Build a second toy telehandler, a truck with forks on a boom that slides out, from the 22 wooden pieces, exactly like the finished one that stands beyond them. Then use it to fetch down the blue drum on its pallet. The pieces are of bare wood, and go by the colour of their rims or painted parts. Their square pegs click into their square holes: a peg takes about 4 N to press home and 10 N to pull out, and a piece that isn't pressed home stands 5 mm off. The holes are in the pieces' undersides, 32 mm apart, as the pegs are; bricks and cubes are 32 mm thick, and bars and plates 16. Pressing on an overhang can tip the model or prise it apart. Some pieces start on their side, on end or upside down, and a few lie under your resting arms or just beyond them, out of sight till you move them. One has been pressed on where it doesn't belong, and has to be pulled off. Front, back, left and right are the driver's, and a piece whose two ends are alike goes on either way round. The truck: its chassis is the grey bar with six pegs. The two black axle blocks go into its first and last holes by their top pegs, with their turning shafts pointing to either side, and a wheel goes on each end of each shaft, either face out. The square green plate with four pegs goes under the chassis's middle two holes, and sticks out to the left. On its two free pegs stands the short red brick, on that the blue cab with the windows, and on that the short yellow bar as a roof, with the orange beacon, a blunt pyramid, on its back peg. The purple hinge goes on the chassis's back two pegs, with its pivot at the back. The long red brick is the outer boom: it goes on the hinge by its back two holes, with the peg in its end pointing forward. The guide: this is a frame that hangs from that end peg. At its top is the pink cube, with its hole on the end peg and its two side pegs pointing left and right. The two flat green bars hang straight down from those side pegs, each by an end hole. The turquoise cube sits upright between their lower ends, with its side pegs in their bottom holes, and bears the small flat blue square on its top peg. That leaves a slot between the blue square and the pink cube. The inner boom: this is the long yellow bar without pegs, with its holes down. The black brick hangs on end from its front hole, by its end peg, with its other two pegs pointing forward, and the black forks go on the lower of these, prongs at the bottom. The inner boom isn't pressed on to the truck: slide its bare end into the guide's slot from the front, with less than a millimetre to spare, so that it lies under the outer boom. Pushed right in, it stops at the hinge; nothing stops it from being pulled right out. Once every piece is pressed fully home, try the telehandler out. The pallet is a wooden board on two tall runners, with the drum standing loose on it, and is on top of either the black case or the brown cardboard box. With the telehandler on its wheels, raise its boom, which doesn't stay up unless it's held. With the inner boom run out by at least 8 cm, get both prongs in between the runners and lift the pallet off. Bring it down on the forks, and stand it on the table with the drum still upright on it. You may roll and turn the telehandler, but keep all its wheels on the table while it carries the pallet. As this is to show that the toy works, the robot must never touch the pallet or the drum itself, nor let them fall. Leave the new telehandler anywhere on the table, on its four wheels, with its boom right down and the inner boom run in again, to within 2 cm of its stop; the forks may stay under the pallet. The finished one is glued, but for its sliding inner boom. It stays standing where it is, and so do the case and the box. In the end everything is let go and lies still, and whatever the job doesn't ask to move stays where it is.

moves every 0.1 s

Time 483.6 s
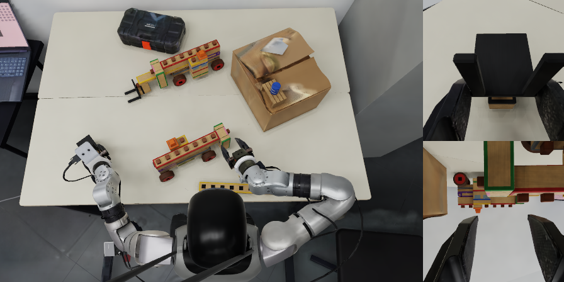C571 R506725327460550577411499454045e570687283 L390746328445550567577499564051e431731256

L502508499
L501506499
L502505499
L501505498
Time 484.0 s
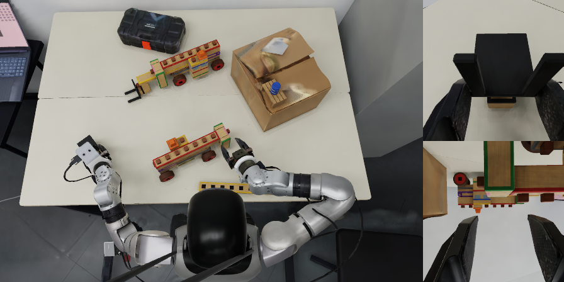C571 R506725327460550577411499454045e570687283 L390747328445549567577499564051e431732256

L501504498
L501504498
L501502499
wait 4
L501502500
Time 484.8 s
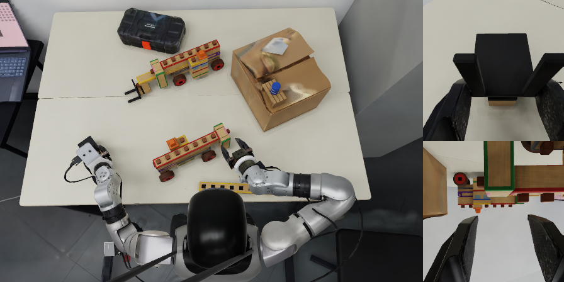C571 R506725327460550577411499454045e570687283 L390748327445550567577499564051e431732255

L502503500499499500490
L501502500
L500501501
L500502501
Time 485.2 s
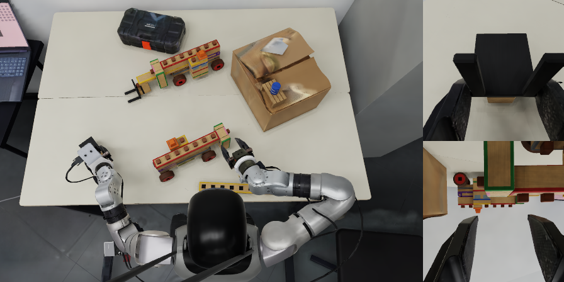C571 R506725327460550577411499454045e570687283 L390749327445551566576500564051e432732255

L500505501
L500504501
L500504500
L500503499
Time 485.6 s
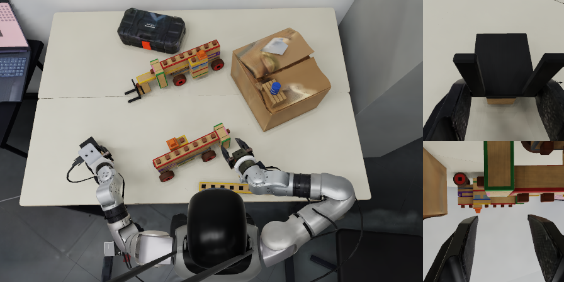C571 R506725327460550577411499454045e570687283 L390750327444551566576500565051e432732255

hold
hold
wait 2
L501508498499500499490
L503515496497501498490
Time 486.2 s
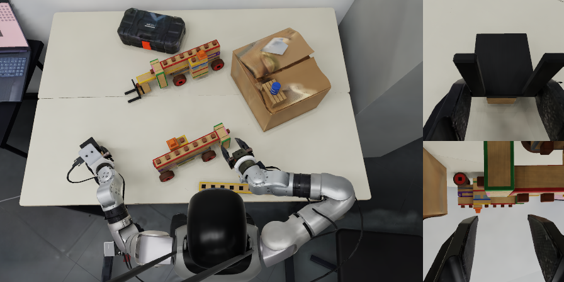C571 R506725327460550577411499454045e570687283 L390750327444550566576499565051e432733255

L503514496497501498490
L505518495495501497490
L507521493493501496490
L506520493493501496490
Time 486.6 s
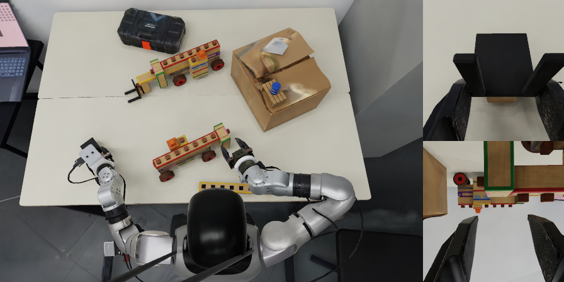C571 R506725327460550577411499454045e570687283 L390751327444550566576499565051e432733255

L506517494494501497490
L506517494494501497490
L506516494494501497490
L505516493494501497490
L502507497498500499490
L500498500501500500490
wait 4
R497488500497498507500 L500489500
R495477499495496515500 L500478501501500500490
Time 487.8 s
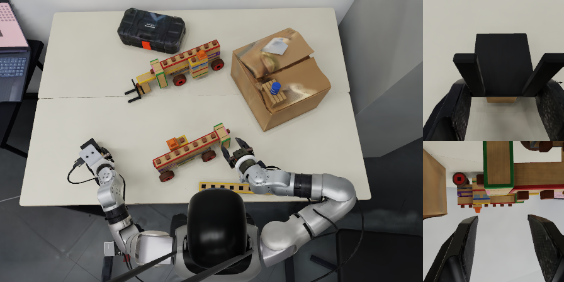C571 R506723327458550576411495454045e571686281 L390751327444551565576500565051e432733255

R493475499494496518500 L503466510505501504490
R491480497495495517500 L506460520510503507490
R491483498495495515500 L508459524511505509490
R496488500497497510500 L506471518508504507490
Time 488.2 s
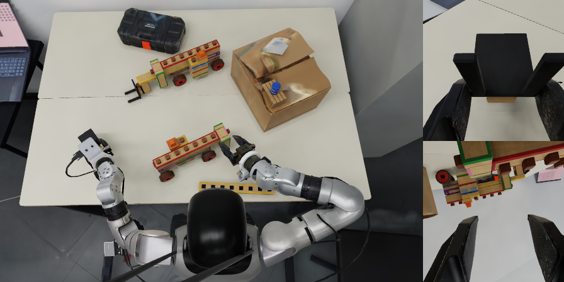C571 R504716326445545570417476450045e574683277 L393740332444542571578499562051e432732258

R496490500497498510500 L507469517509504508490
R496489500497497511500 L510466520510504508490
R497488500496497513500 L513458524512505510490
R498491501497498509500 L508469517509504507490
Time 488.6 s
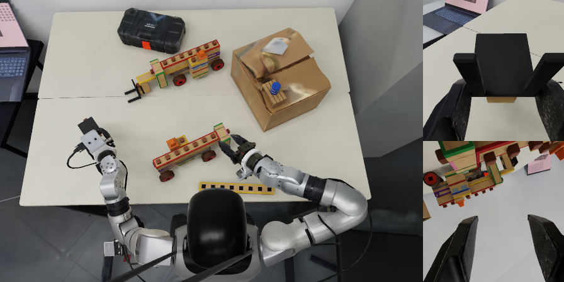C571 R503713326437541566422464448045e575682274 L396730338445531578582500558051e431731261

R498492501496498510500 L510470515509505507490
R497491500496498512500 L514466516510506508490
R498490500495498514500 L519459520512507509490
R498493501497498510500 L513469514509504507490
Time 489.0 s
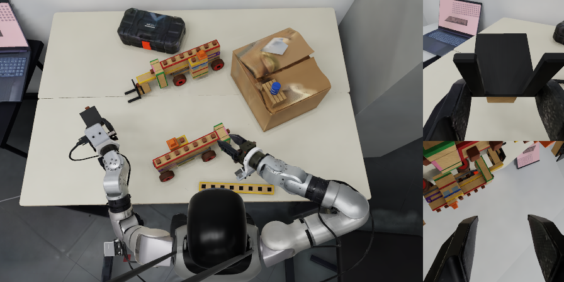C571 R502710326430535562430451448045e575682273 L401721344448519584585501552051e431730263

R498493501497498510510 L515470513509505507490
R498493501496498511510 L518467513511506507490
R498492500495497514506 L523460516513508508490
R499494501497499510500 L516470511510505506490
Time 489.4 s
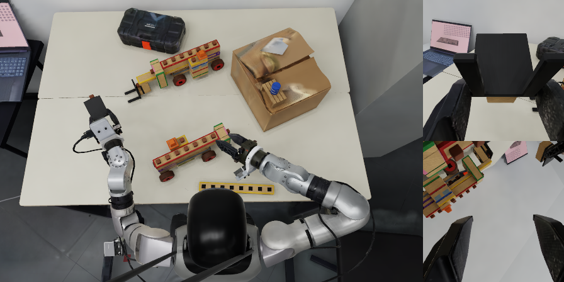C571 R501708325424529558438440448055e575682272 L407713348454507588589502546051e431729266

R499495501497499510500 L518471509509506506490
R497494501497498511500 L523468510510507506490
R497494501495497514500 L529462512512509507490
R497495501495497515500 L531462510513510507490
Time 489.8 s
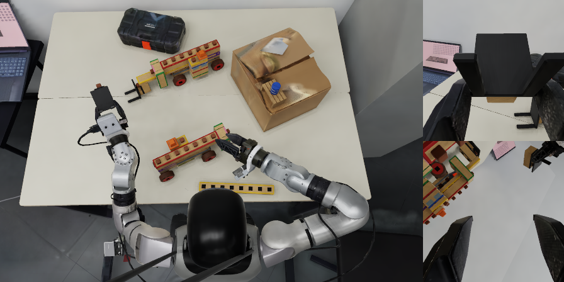C571 R500707325419520554449431449055e576683273 L415704352462495592592504538051e431728268

R497496501495497515500 L532464508513510507490
R497497501495497514500 L532465507513510506490
R496497501495497514500 L535466505513511505490
R496498501495497515500e499514505 L537469503512512504490
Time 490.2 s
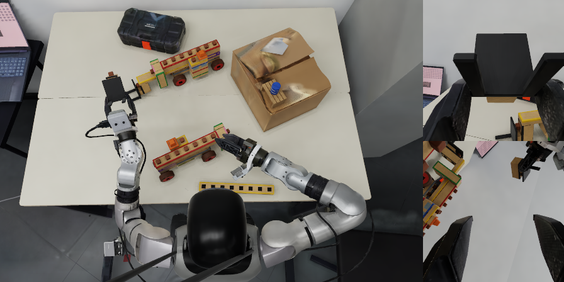C571 R498706325414510550464420452055e575686274 L426694354475482595596506527051e432727270

R496498502495497514500e499515505 L537471501512512504490
R495496503496497515500 L538473499512513502490
R494494502497496515500 L540474497512514501490
R495498502496497514500 L537476496511513500490
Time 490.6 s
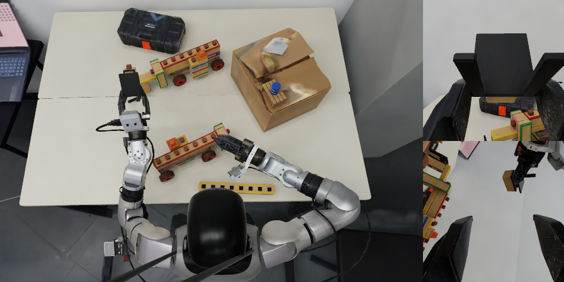C571 R497706325411497546480412456055e574692277 L439688354490471595599505512051e434728272

R494500503495497515500 L538480493510514498490
R492502503494497517500 L540483491510515496490
R494502503495497514500 L534486491508513496490
R493506504495497515500 L532492490506514493490
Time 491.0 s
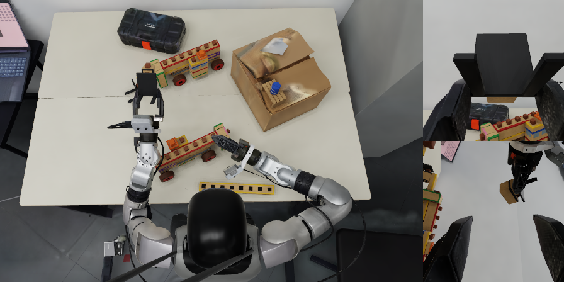C571 R494707326411483542499408461055e572698280 L451684352503463593600501497051e437729272

R490510504494496517500 L533497488504517490490
R493509503495497513500 L533503486502519486490
R500504503498500505500 L529506486500518484490
R502499501 L523509486498516483490
